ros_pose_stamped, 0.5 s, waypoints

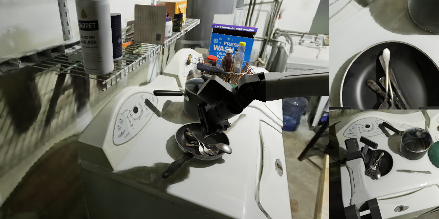R 500 91 90, 55 -37 -75, -53 -85 2, 21. Camera 291 679 537, 47 -72 -51, -82 -57 6
pose: {position: {x: 0.4996, y: 0.0905, z: 0.0903}, orientation: {x: 0.899, y: -0.256, z: 0.338, w: 0.108}}
gripper: {position: 0.0206}

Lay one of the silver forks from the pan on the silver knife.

pose: {position: {x: 0.5672, y: 0.0412, z: 0.0458}, orientation: {x: 0.902, y: -0.250, z: 0.338, w: 0.101}}
gripper: {position: 0.0216}
